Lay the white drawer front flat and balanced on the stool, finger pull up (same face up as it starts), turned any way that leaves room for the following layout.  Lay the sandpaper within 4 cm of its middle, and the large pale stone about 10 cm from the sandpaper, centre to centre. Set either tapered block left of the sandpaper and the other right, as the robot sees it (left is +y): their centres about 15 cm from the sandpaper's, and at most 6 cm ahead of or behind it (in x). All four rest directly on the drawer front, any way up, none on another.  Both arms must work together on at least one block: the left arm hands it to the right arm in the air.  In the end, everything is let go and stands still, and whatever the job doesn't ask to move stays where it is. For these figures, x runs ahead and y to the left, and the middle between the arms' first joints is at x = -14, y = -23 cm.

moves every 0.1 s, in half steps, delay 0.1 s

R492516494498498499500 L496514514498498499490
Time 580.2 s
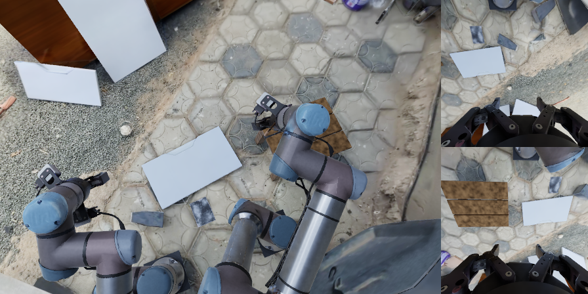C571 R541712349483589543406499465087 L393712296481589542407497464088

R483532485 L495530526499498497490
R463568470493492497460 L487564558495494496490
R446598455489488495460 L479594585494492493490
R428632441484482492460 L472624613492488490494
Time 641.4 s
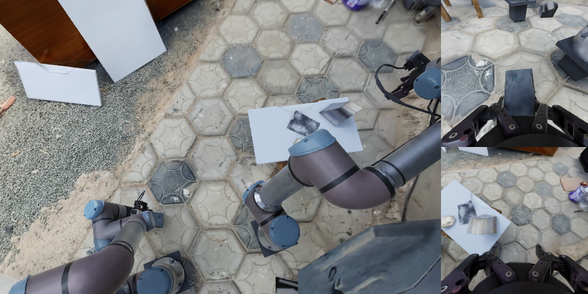C571 R664720383491597524573490568087 L417824271546588494491498400069

R504504502
hold
hold
hold
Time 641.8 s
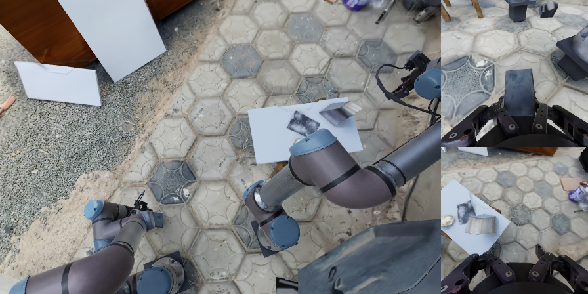C571 R664721383491597524573490568087 L417824271546589494491498400069

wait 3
L500480500
L500460500
L509426509
L518400517
L548378544502508501490
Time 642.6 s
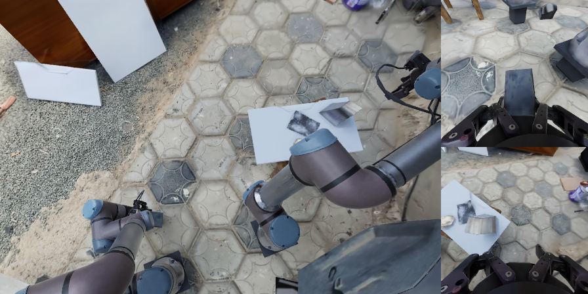C571 R664721383491597524573490568087 L417819272546589494491498400069

L576364570502514501490
L604362599503522503490
L625362617505528504490
L640370630505534504490
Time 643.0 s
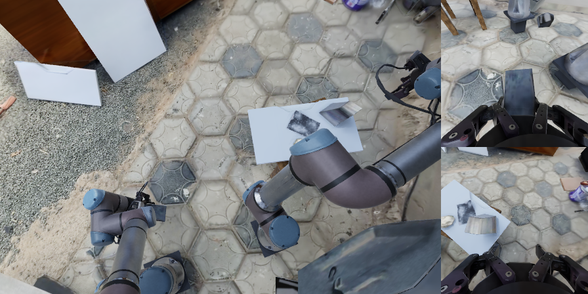C571 R664721383491597524573490568087 L427803281545589492484499401069

L649376636505538504490
L655382642505542504490
L659386643505546504490
L661392642505548504490
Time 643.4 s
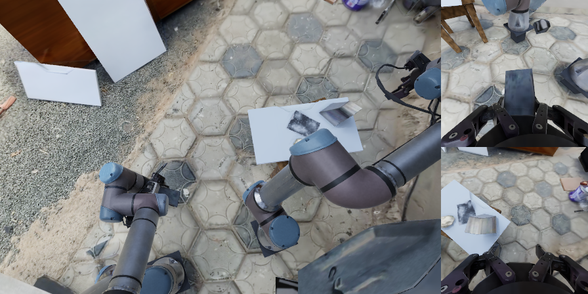C571 R664721383491597524573490568087 L444788298542590487469501405069

L666396642505550504490
L673402636503552503490
L677406632503554503490
L684412626502554501490
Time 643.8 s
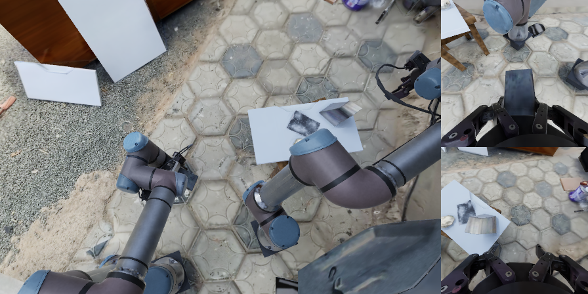C571 R664721383491597524573490568087 L464775316537591480449502414069

L691416621502554501490
L699424613501554498490
L704428607499554497490
L710436599499552497490
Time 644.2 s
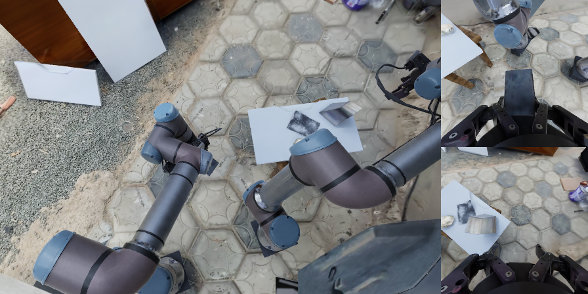C571 R664721383491597524573490568087 L487765330532591473431503427069

L713442593499552497490
L718448587497548497490
L722452582497546497490
L724458578498542495490
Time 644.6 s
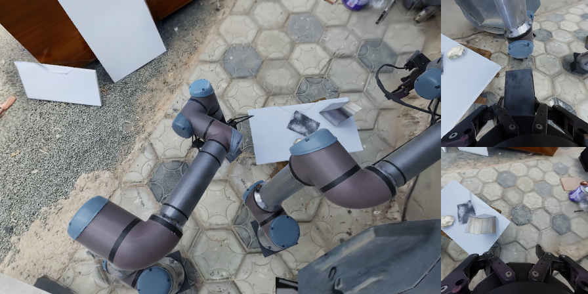C571 R664721383491597524573490568087 L512758342526590467418503443069

L726462577496540494490
L714474572498534495490
L702484568497528497490
L660506554497520497490
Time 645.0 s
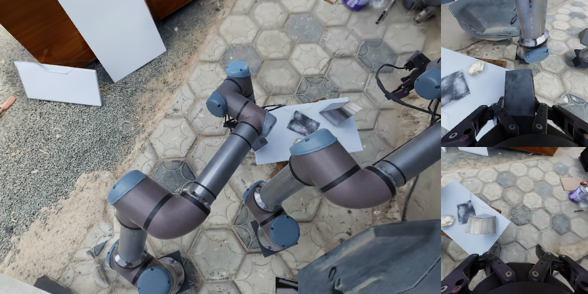C571 R664721383491597524573490568087 L539753352523590462410505457069

L623526539498512499490
L577540524498508499490
L545546512
L523538506
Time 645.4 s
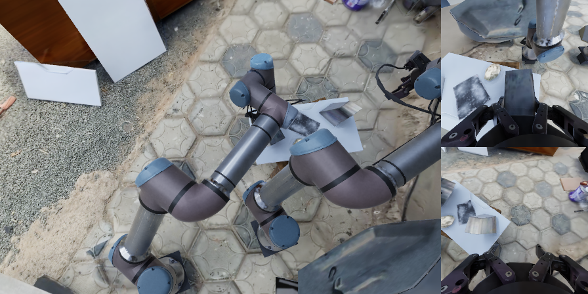C571 R664721383491597524573490568087 L553756357521589460408505462069

L512526503
L506516501
L503512499
L501508498
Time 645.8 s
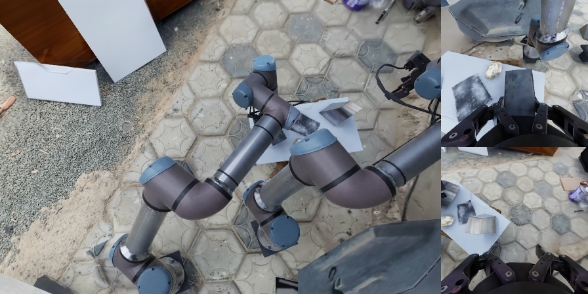C571 R664721383491597524573490568087 L554759357521589460408505462069

L501506498
hold
hold
hold
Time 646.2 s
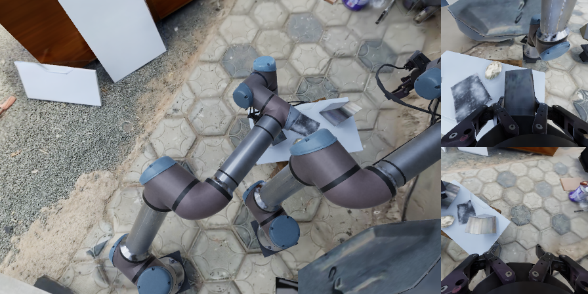C571 R664721383491597524573490568087 L554760357521589460407505462069

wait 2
L500498500500500500519
L500498500500500500519
L500498500500500500519
L500498500500500500519
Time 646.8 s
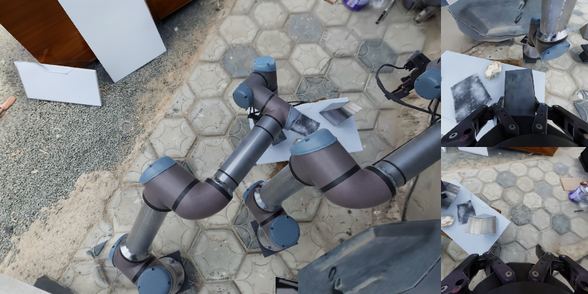C571 R664721383491597524573490568087 L554760357521589460407505462069

L497484507500500500519
L492470514500500500507
L483448518
L473432521
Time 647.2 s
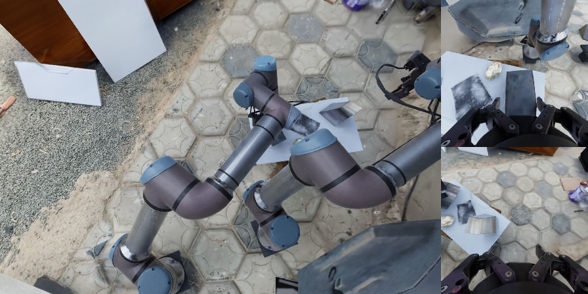C571 R664721383491597524573490568087 L554758357521589459407505463088

L460412515
L448396507
L437386498
L428378489
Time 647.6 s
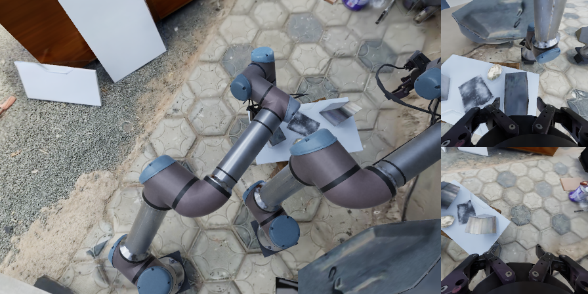C571 R664721383491597524573490568087 L550748359521589459407504463088

L433386487
L442402487
L458432492
L474454495
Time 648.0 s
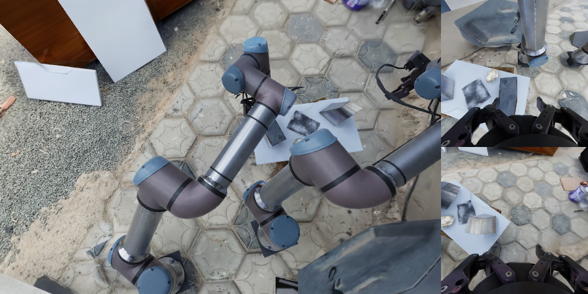C571 R664721383491597524573490568087 L542735357521589459407505463088

L484472497
L491482500
L493488501
L495490502
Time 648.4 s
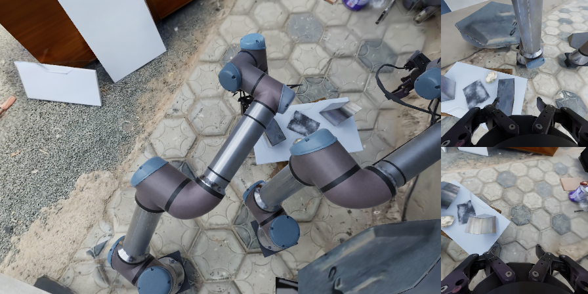C571 R664721383491597524573490568087 L541733357521589459407505463088

L496492500
L497494501
hold
hold
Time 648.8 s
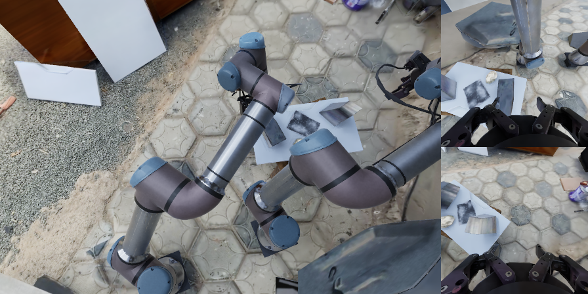C571 R664721383491597524573490568087 L540732357521589460407505462088

hold
hold
hold
hold
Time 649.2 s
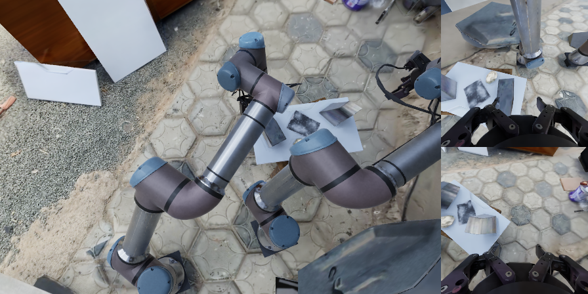C571 R664721383491597524573490568087 L540732357521589460407505462088

hold
hold
hold
hold
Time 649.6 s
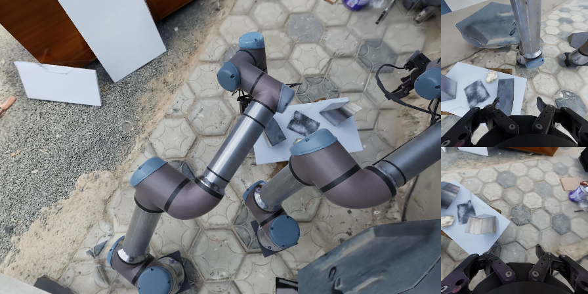C571 R664721383491597524573490568087 L540732357521589460407505462088

hold
hold
hold
hold
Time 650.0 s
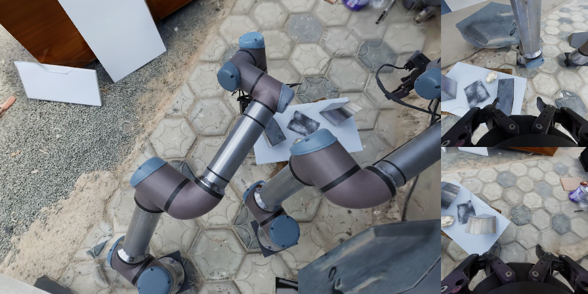C571 R664721383491597524573490568087 L540732357521589460407505462088

done
